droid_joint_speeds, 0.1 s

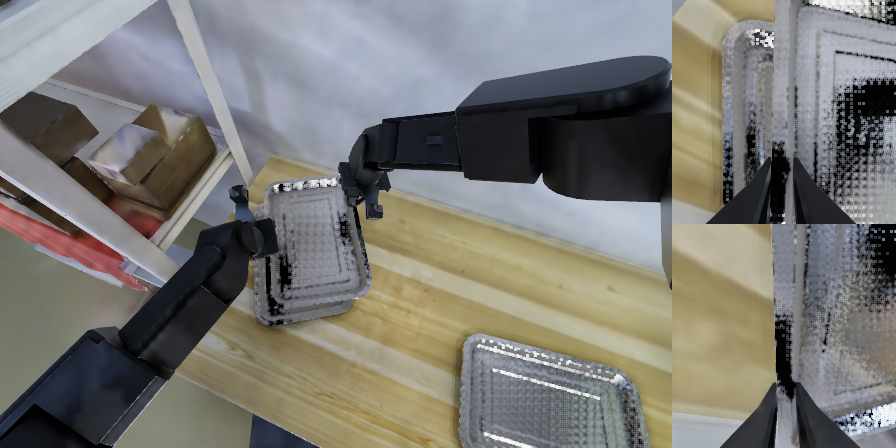R joints -67 7 111 -53 56 26 -42, 605 -11 81, -4 25 -97, -13 96 25, 14. L joints 8 -23 -35 97 43 41 -53, 506 170 79, 45 -17 -88, 14 -96 25, 16. Torso joints 20. Base. Camera 221 24 647, 50 1 -87, -1 -100 -1

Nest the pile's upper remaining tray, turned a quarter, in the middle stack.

[0.00, 0.00, 0.00, 0.00, 0.00, 0.00, 0.00, 1.00, 0.00, 0.00, 0.00, 0.00, 0.00, 0.00, 0.00, 1.00, 0.000, -0.012, -0.009, -0.10]
